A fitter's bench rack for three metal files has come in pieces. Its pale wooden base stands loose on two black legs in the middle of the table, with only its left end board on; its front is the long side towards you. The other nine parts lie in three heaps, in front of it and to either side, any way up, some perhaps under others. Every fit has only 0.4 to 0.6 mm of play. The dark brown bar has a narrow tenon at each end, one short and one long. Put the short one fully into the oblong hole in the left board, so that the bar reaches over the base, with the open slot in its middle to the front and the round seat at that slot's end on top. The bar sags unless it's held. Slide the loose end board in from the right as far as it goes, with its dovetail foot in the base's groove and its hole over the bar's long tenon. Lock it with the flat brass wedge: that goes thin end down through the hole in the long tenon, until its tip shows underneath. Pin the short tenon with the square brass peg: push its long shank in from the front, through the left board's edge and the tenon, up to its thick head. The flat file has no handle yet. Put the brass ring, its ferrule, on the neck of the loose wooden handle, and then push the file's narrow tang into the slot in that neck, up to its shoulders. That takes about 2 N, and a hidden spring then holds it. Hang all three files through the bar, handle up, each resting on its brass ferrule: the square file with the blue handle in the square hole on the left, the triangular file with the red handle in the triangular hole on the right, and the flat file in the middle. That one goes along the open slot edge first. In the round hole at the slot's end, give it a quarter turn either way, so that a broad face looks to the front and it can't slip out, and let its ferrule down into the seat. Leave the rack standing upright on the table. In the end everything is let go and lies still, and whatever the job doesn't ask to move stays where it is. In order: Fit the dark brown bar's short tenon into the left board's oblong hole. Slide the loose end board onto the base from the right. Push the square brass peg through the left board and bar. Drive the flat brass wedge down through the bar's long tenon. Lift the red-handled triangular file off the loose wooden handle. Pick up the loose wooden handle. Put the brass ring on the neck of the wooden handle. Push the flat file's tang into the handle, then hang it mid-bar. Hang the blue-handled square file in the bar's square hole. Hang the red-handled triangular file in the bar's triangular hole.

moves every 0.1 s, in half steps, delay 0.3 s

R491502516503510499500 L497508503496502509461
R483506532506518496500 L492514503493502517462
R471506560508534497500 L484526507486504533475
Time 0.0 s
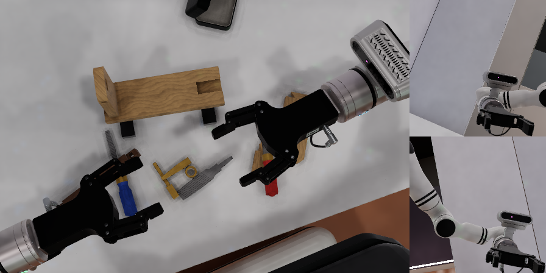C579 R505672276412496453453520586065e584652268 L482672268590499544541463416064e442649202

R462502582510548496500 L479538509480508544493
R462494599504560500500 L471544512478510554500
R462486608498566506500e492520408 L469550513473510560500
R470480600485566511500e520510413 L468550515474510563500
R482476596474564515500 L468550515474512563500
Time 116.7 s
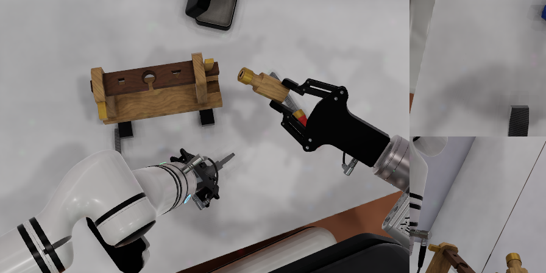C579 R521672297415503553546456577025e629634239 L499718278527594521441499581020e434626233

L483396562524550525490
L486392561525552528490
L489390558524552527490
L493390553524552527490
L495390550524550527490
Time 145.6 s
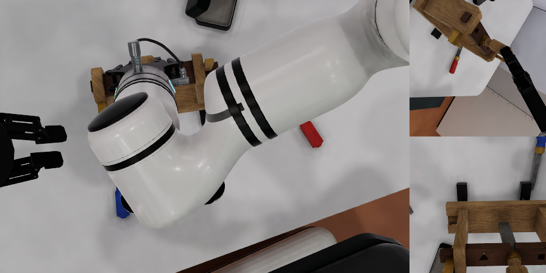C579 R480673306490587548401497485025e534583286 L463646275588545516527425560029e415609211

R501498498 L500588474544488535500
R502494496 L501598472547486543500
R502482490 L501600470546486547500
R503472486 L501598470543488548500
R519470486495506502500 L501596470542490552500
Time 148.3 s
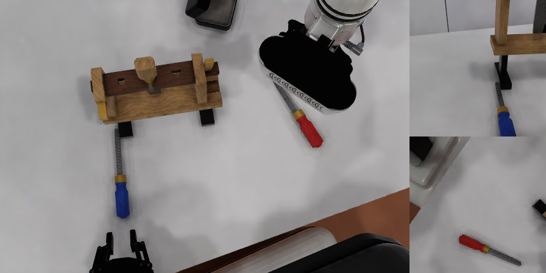C579 R532680308501600500419500559034e584587305 L466721255489556582599503511029e467637148

L499524523
L498520514
L499514508
L502506505
L502502505
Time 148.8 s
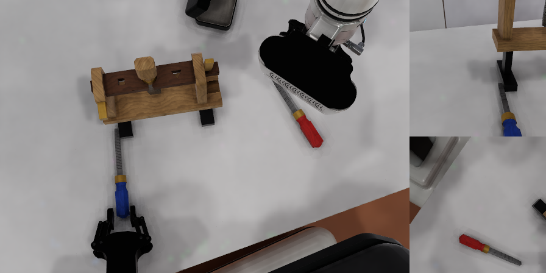C579 R532680308501600500419501559034e584587305 L465728264489556582599502512029e467644156

hold
hold
hold
hold
hold
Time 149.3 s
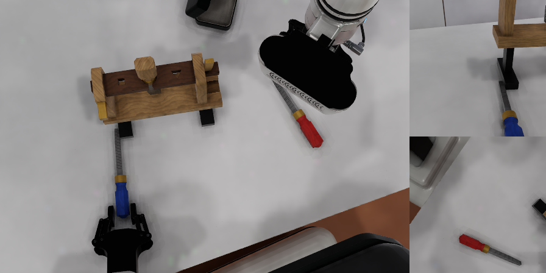C579 R532680308501600500419501559034e584587305 L465729265489556582599502511029e467645158

hold
L500500500500500500471
L500500500500500500471
L500500500500500500481
L500500500500500500481
L500500500500500500481
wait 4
L500494500
L499486502
L500474500497496492490
L502466496493494484490
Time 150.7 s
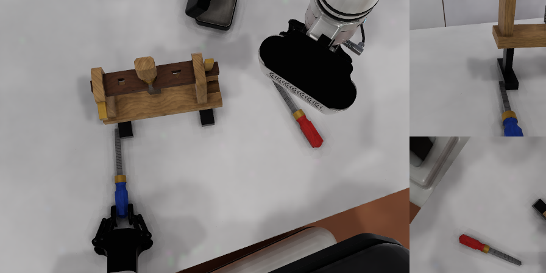C579 R532680308501600500419501559034e584587305 L465729265489556582599502511020e469645157

L502456494489488469490
L503450493482482458490
L502444494478476448490
L503450493473476446490e502524533
L504446502470478451490e438540531
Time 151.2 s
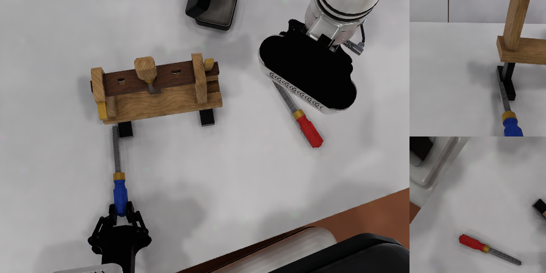C579 R532680308501600500419501559034e584587305 L467718265496563578597482519020e482644157

L505440509470478453490
L504436517469476455490
L506432522466474456490e380548615
L506428528465474460490
L507426531464472461490
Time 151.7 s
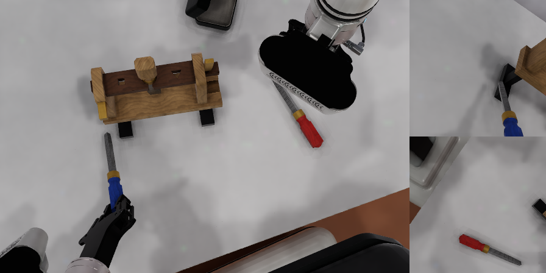C579 R532680308501600500419501559034e584587305 L468705265513579561570450550020e482650170

L510426534463470463490e389470649
L508426533460470466490e397448635
L501428535457472472490
L504426538457470472490
L504424543459470474490e451410603
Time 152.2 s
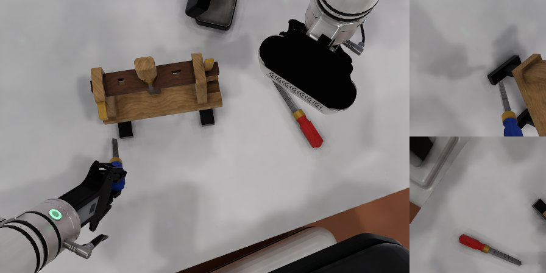C579 R532680308501600500419501559034e584587305 L470686273533588535522457588020e452650209

L504422549459472479490e453398589
L500414563469478487490
L503408572478482491490
L501414582488490493490
L499424588494496498490e501368555
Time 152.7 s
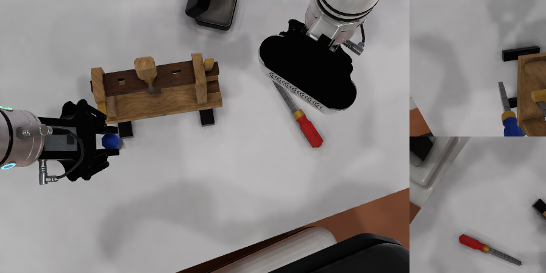C579 R532680308501600500419501559034e584587305 L471669283546588512492491599020e441630234

L498450575e509390536
L497466559
L499490530
L498498514
L497504503
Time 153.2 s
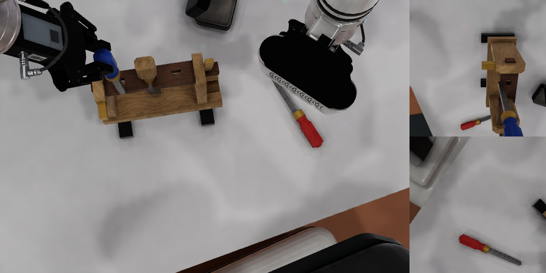C579 R532680308501600500419501559034e584587305 L472652303549587507485501599020e442601249

hold
hold
hold
hold
hold
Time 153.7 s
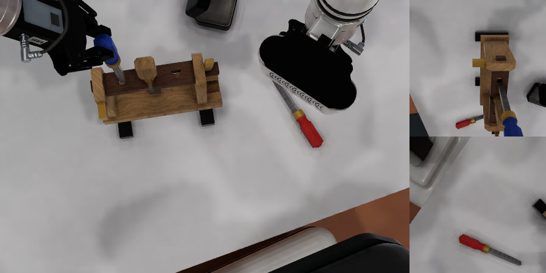C579 R532680308501600500419501559034e584587305 L471651305549587507485500599020e444597251

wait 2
L500502500
hold
L500504500499502502490
L499506497
L501506498
L501510498
L501512498
L500512500
L500508500
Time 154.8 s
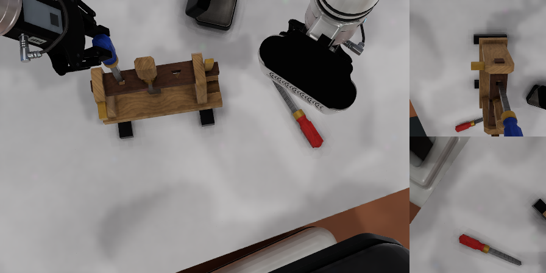C579 R532680308501600500419501559034e584587305 L471653305548587507486500599020e444597251

hold
hold
hold
L500510500
L500518500502502501490
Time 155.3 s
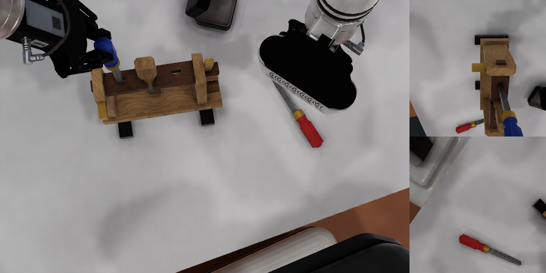C579 R532680308501600500419501559034e584587305 L471654305548587507485500599020e444599251

L500526500
L500532500
L500540500
L500546500
L499548502
L499548502
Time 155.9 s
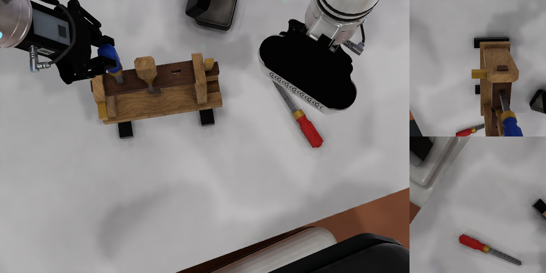C579 R532680308501600500419501559034e584587305 L471661304548588507486500599020e443603250

L500536500
L500526500
L500514500
L500508500
hold
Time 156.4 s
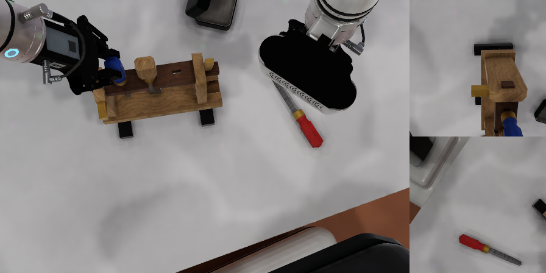C579 R532680308501600500419501559034e584587305 L471671305548588507486499599020e444609249

hold
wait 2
R502508496493506506494 L499502502500500500514
R504514491488510513494 L499500502500500500510
R511526483481522520500 L502498501500500500507
R515534474475530529500
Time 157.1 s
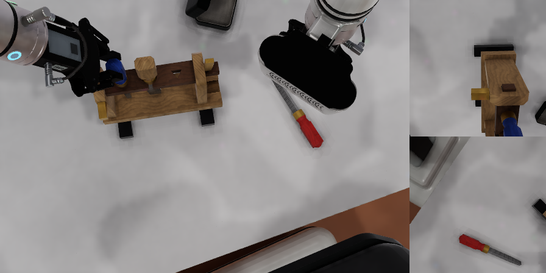C579 R532680308499600498420500560032e587588304 L471673305548588507486500599021e444610249

R522542472473538534500 L496494498
R521546470471544538500 L494490498
R524548469473550539500 L489478495
R524548469474554537500 L484470491501502503500
R523546470479556535500 L472478473501506513500
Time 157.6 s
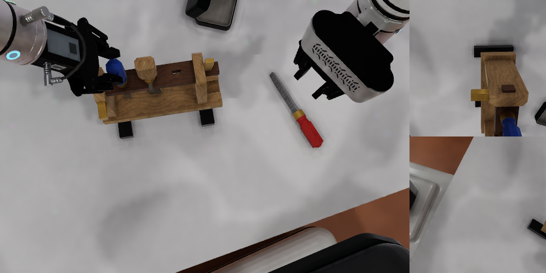C579 R535689302469593482440495580029e608597296 L470672305548588507486500599029e443610248

R519544469483558532500 L465492453500510522500
R517544468486560529500 L456522422499516534500
R516542472489564528500e553568353 L456544402499520545500
R517540470491564527500e534568339 L460554397496522546500
R517542470495564524500 L463550405496520542500e477540456
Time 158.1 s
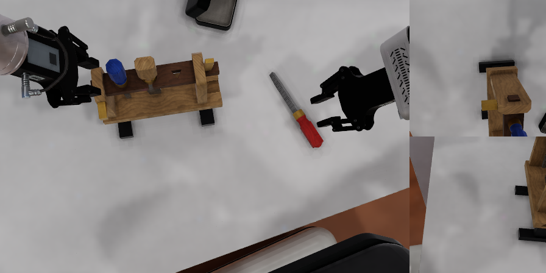C579 R539699296437577491482497598029e629610274 L464668298536593506492497600029e440611246

R515538474499568519500 L474538431496514531500e471516465
R514536477500570515500 L479526450496512520500
R514536477502570512500 L491512479498506510500
R515536480503570510500 L495504491
R516532483503566508500 Le478478495
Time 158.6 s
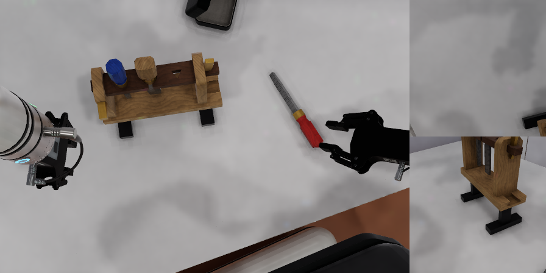C579 R545711288429562534544502590029e628626229 L455679275501600501511499599029e434623236

R512524486501560507500 Le473470493
R507514494502546505500
R505510498503532503500
R504504502501518503500
R503500503499506502500e496500498 Le484480496
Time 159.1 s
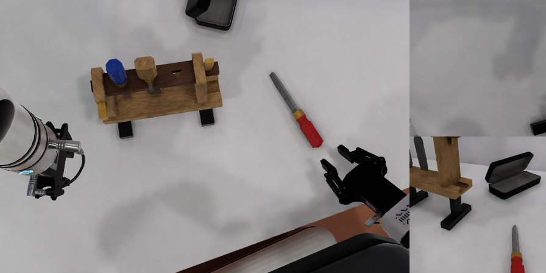C579 R548719283453558567582501557029e596632193 L454679274499600500511500599029e431620234

Re513500501 Le484482496
hold
hold
hold
hold
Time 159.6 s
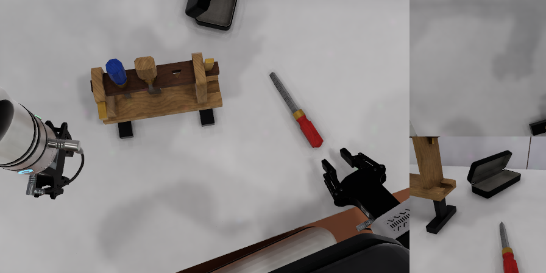C579 R549720283458557570586502550029e586631190 L454679274499600500511500599029e430619234

hold
hold
hold
hold
R494506510
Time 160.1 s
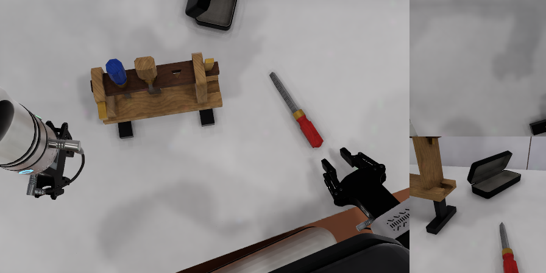C579 R549719284458557570586502551029e587632190 L454679274499600500511500599029e430619234

R487512521
R477520534
R472526543502502501500
R473526539
R481528531e509532532
R490524520e515522526
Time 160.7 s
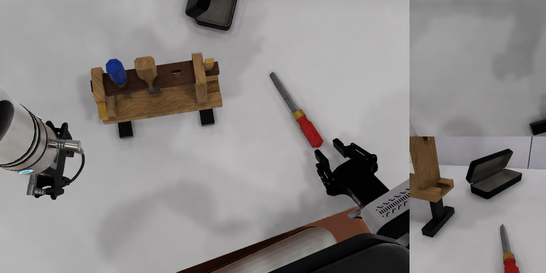C579 R545723290458557571586501550029e587636194 L454679274499600500511500599029e430618234

R492520510
R497516503
R498510504
R498504504
R501504503
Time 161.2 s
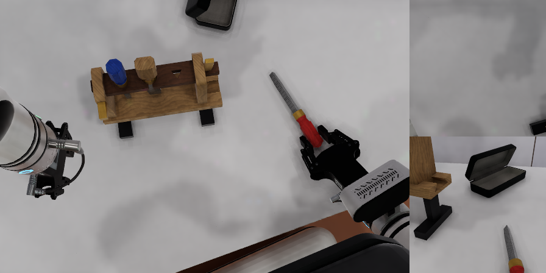C579 R542728294458556571587501550029e587642200 L454679274499600500511500599029e430618234

hold
hold
hold
hold
hold
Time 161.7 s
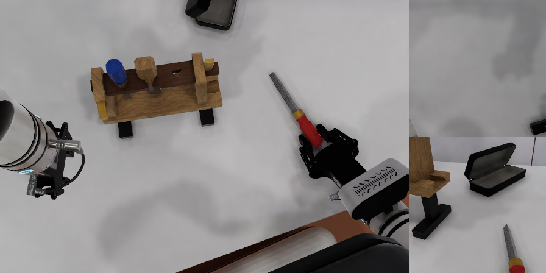C579 R542729295458556571587501550029e588643201 L454679274499600500511500599029e430618234

R500500500501500498472
R500500500501500498472
R499500497499500502483
R501500498500500500482
R500500500500498500482
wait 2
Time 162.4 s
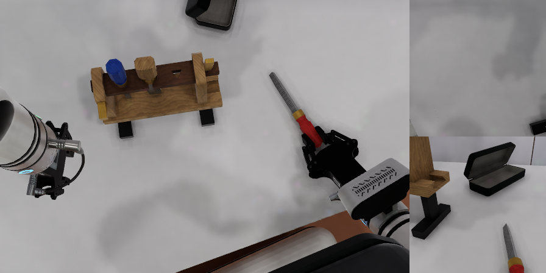C579 R542729295458556571587501550019e588643201 L454679274499600500511500599029e430618234

hold
hold
R500492500
R500486500
R493470506491504501490
R489456511481506499490
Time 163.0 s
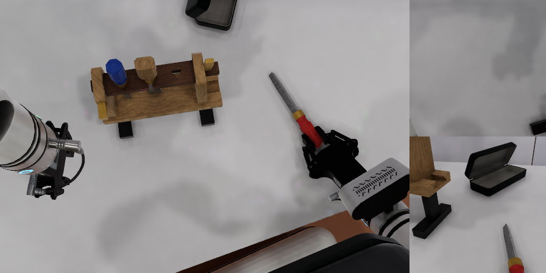C579 R542729295458556571586501550019e590643202 L454679274499600500511500599029e430618234

R476438521468506498490
R474436526453510498490
R453420530442516500490e520570698
R435408527434518499490e421582731
R414390525431524500490e337562755
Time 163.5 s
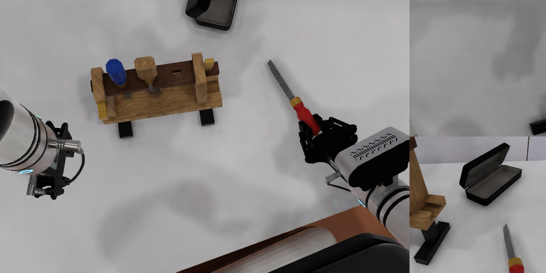C579 R539718299462568563590510543019e603643213 L454679274499600500511500599029e430618234

R394370517430528502490e289510764
R378356508436530504490e278450738
R375348505440534504490e289398703
R373342504448538505490e315368658
R380342509457542506490e348352617
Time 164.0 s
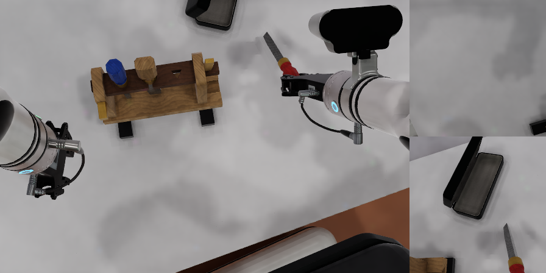C579 R528698311476592530597523507019e584650263 L454679274499600500511500599029e430618234

R391358507464542509490e389358576
R407380510470542509490
R426408500463546511490
R429418495460546514490
R448446485456540512490
